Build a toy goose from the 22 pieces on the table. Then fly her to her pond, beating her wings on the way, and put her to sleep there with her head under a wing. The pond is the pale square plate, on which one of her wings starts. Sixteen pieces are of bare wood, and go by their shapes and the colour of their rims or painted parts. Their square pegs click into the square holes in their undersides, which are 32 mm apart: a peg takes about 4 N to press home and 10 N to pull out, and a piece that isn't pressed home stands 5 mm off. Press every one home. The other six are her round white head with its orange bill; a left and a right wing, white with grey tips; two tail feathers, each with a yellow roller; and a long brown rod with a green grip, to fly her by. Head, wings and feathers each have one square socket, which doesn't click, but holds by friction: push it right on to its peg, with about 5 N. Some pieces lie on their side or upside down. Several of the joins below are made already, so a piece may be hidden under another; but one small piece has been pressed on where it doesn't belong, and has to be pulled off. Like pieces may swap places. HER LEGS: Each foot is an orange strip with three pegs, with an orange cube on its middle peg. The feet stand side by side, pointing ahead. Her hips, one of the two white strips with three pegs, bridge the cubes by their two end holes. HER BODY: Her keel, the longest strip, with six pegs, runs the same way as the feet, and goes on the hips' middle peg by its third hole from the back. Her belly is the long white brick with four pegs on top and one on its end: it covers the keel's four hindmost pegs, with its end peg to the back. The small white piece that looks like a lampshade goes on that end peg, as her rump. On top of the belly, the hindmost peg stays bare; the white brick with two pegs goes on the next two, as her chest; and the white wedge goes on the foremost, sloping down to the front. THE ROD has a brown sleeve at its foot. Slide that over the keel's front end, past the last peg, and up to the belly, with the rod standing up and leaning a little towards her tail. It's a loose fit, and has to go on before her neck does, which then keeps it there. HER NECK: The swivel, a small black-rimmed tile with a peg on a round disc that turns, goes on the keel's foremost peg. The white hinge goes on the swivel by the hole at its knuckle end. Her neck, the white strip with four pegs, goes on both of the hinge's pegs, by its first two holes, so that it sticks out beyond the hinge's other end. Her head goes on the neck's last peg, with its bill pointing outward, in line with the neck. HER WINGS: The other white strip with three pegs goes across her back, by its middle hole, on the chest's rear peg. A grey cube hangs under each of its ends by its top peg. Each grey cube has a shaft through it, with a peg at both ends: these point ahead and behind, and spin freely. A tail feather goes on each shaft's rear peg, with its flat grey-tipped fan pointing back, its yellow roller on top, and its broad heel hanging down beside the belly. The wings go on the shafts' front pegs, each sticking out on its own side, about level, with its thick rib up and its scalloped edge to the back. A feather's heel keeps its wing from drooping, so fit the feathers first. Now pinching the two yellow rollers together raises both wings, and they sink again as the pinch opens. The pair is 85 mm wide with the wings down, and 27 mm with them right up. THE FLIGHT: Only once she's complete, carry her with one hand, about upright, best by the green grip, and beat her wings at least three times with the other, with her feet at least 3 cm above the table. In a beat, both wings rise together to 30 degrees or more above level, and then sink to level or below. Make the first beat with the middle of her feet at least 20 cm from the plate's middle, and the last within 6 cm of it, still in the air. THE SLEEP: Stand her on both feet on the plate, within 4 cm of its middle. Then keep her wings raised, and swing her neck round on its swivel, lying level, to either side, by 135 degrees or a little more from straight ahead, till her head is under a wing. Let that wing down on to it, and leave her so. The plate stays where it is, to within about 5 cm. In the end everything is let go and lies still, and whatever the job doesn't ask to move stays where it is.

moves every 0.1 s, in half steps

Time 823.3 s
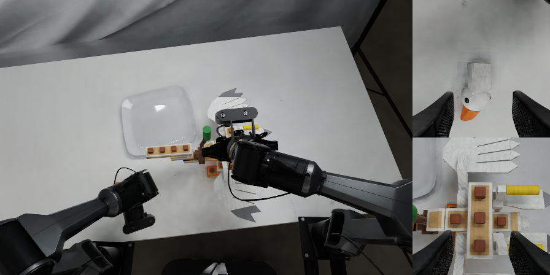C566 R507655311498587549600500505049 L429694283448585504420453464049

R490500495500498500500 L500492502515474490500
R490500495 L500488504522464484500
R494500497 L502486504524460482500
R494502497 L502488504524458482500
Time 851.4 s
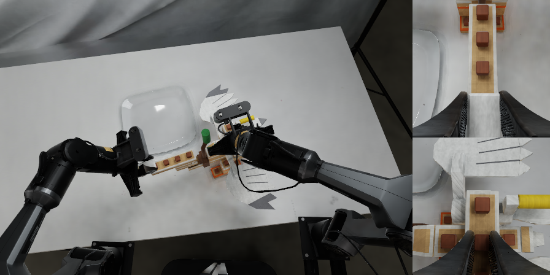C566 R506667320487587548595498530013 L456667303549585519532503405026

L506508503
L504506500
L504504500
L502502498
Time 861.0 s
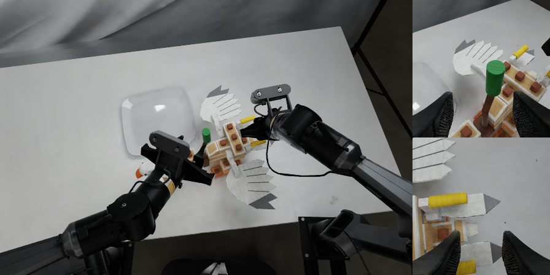C566 R527660325494590544599498517036 L484644306535553577591502457050

L515498494505500494500
L515498492505500494500
L511496495503500494500
L506492497
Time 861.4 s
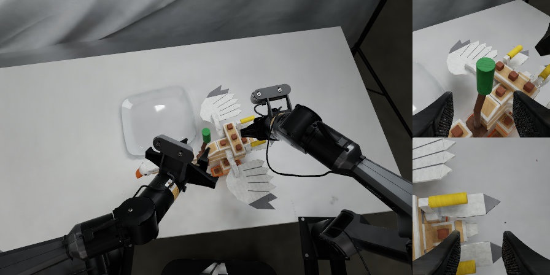C566 R527660325494590544599498517036 L486645305536552577590500457050

L502490500
L502490500
L502490500
L502490500
L502492500
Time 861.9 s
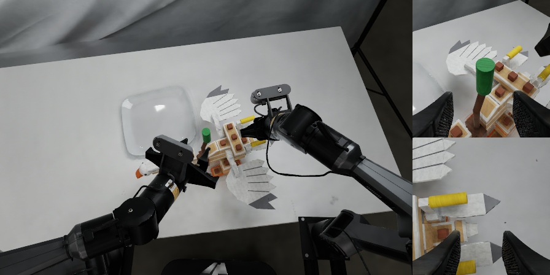C566 R527660325494590544599498517036 L486645305537552577590500457050

L500492500
L500494500
L500494500
L500496500
L500496500
L500496500
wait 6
L508506517502500500500
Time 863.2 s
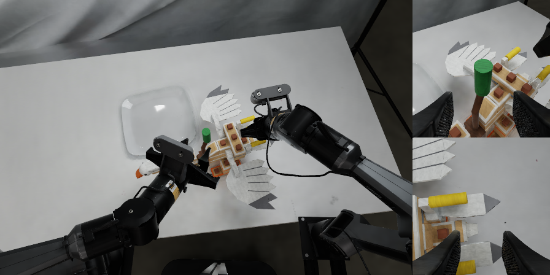C566 R527660325494590544599498517036 L487644305537551577590499457050

L516516534
L517516532
L519522532502502502500
L519522530
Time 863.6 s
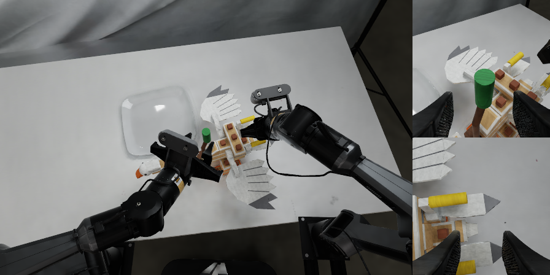C566 R527660325494590544599498517036 L489646309537550578590500457050

L519524532
L514520524
L512518519
L510516517
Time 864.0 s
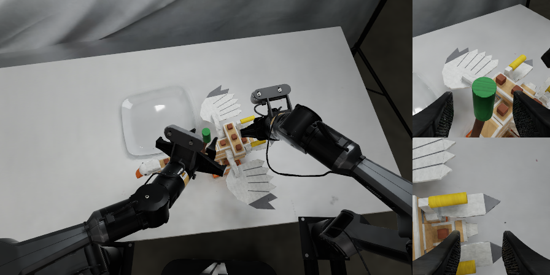C566 R527660325494590544599498517036 L491648313537550579590501457050

L510518519
L510518517
L508518517
L508518517
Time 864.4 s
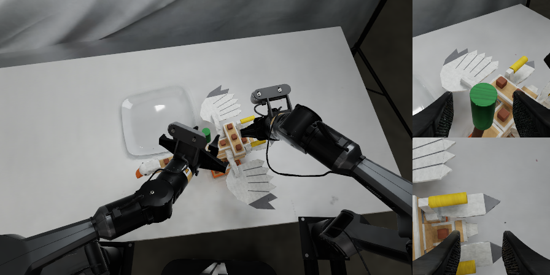C566 R527660325494590544599498517036 L492650315537549579590501457050

L506514515
L505512511
L503510506
L502510504
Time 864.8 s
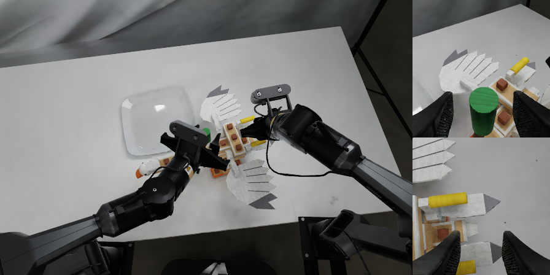C566 R527660325494590544599498517036 L492650316537549579590501457050

L502510504
L502510504498502502460
L502508502498502502460
L500504502498502502464
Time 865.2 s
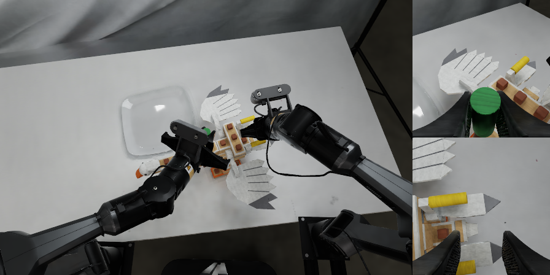C566 R527660325494590544599498517036 L493651317538550578590501456019

L500502500500500502482
L500502500500500500482
L498502500498500500482
hold
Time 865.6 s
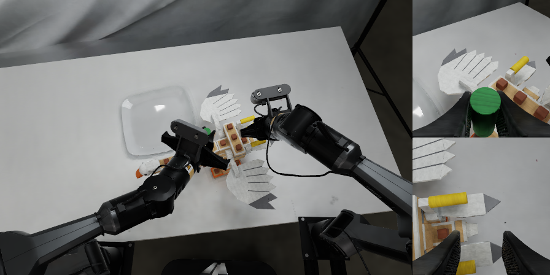C566 R527660325494590544599498517036 L493651317538550578590501456019

hold
hold
hold
R503496492496486498540
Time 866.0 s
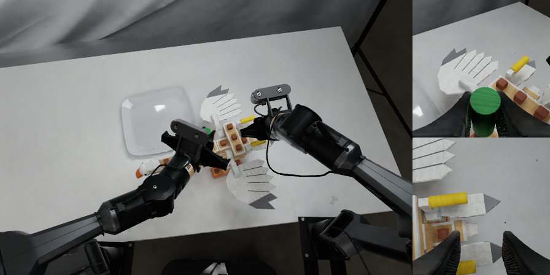C566 R527660325494590544598498517043 L493651317538550578590501456019

R506494485490472495540
R505490476488460495540
R501486474490456497530
R497482475492454501517
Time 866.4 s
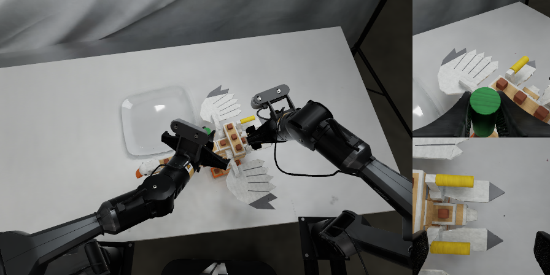C566 R529659321489592537593496537096 L493651317538550578590501456019

R492482477494454503506
R490478479495454506500 L498480500
R486476478499454506500 L498458502
R486474480501454508500 L496444504500502500490
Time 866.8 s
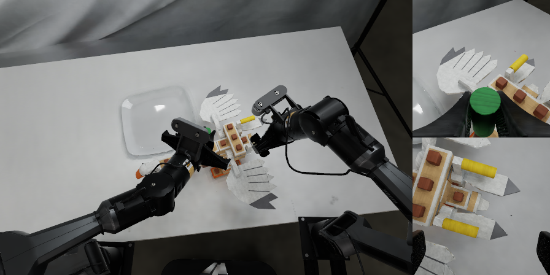C566 R528656317479593531580498559098 L493651317538553576589501455019

R484472480503454508500 L493430507500504500490
R484470482507454511500 L491426513502508500490
R482468482509454511500 L488426517502510500490
R482466484511456513500 L488432517502512498490
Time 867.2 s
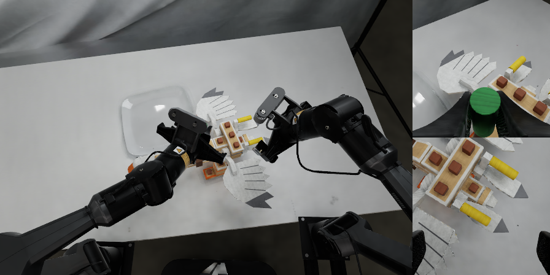C566 R527653313468591527563499578098 L490647319536559572588504453019

R480464484513456513500 L495432513505516494490
R479462486515456514500 L501434510505518492490
R479460486517458514500 L505436509505522490490
R477472491511462511500 L512440505505524490490
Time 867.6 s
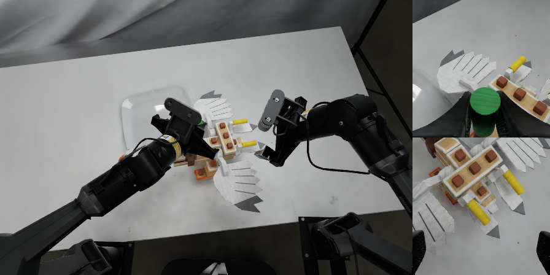C566 R525648310457587524543497590098 L488646320539565565584504445019

R473486493505466509500 L516446504505524488490
R478494498501478506500 L518446502507524487490
R486498500499490506500 L518446502507524487490
R491500505 L518444504508524485490
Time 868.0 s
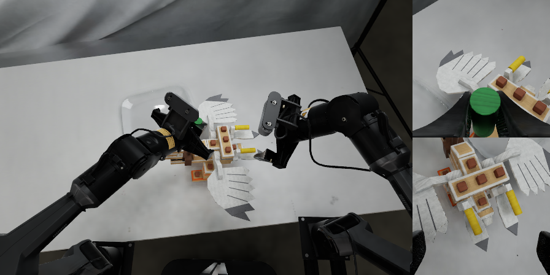C566 R523647309452585521532495595098 L488646320547567557575503434019

R493500505 L518442504510522483490
R494500503 L517438508512522483490
R494500503 L517432514514522481490
R496500504 L514430518516522482490
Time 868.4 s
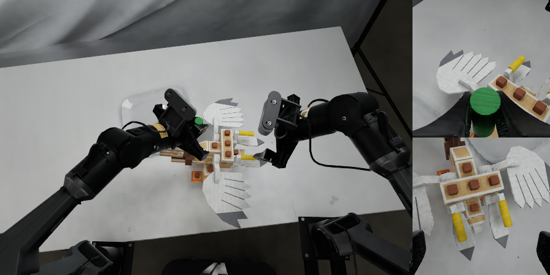C566 R523646309451585520532496595098 L489645320557566549566499424019

R498500504 L512432517516522480490
L508440517516522480490
L506448517516522480490
L504452521518520478490
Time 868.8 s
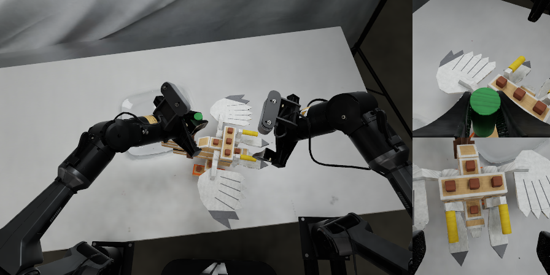C566 R523647309451585520532497595098 L489642322567561542554499416019

L502456520518520478490
L502460514514512481490
L503464508509506487490
L504466502505500488490
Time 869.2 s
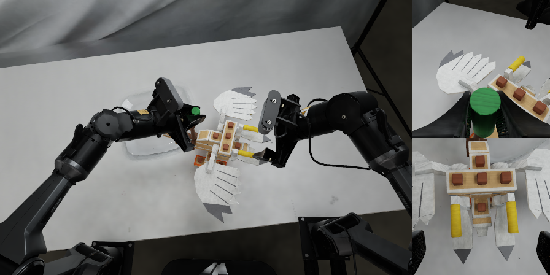C566 R523647309451585520532497595098 L489641324573555541548501412019

L506468499503498490490
L506468499501498490490
L506466499503498490490
L506468499503498492490
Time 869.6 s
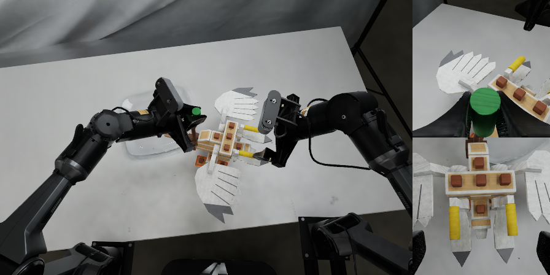C566 R523647309451585520532497595098 L489641324574554540548500412019

L504472500503498494490
L502476500
L500482500
L500490500
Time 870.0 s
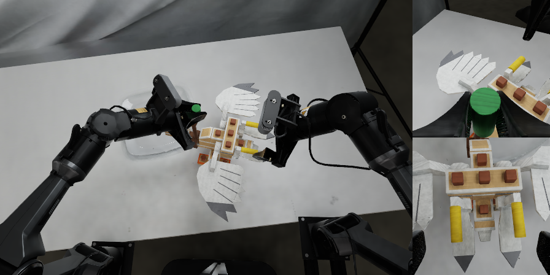C566 R523647309451585520532497595098 L489638325575551542549499413019

hold
hold
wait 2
R497514506498496502500
R497526512496490502500
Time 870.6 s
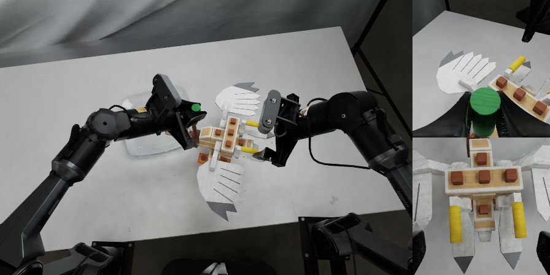C566 R523647310450585519531497595098 L489637325575551542549499413019

R495536513496488504500
R493542511494488503500
R489542507496492504500
R488536503496494502500
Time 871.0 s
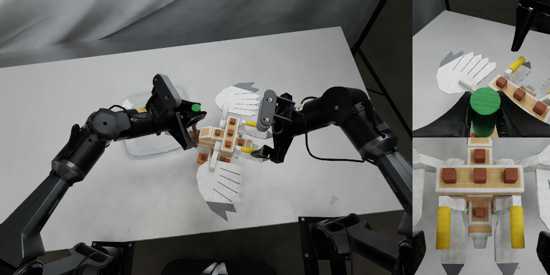C566 R521652312447584515526499597098 L489637325575551542549500413019

R488530501
R490522497
R490520495
R489520493
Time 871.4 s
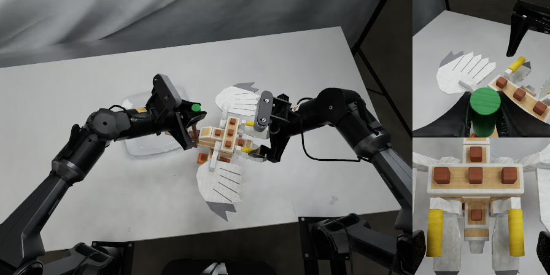C566 R520655313447584515526499597098 L489637325575551542549500413019

R489522493
R489524493
R489522493
R493516491498498500460
